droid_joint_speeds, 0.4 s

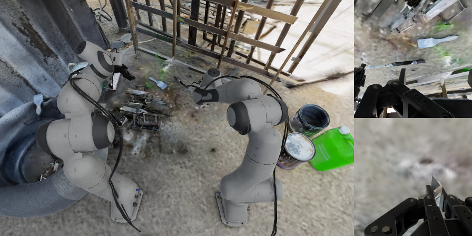R joints 0 30 14 -116 -6 153 -24, 613 -143 56, 10 11 -99, -63 78 2, 12. L joints -19 4 26 -116 -37 129 79, 633 300 310, 31 -39 -87, 78 62 0, 88. Camera -115 -15 1190, 46 3 -89, 3 -100 -2

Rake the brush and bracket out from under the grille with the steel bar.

[0.10, -0.52, -0.18, -0.56, 0.06, -0.09, 0.80, 1.00, 0.00, 0.00, 0.00, 0.00, 0.00, 0.00, 0.00, 0.00]
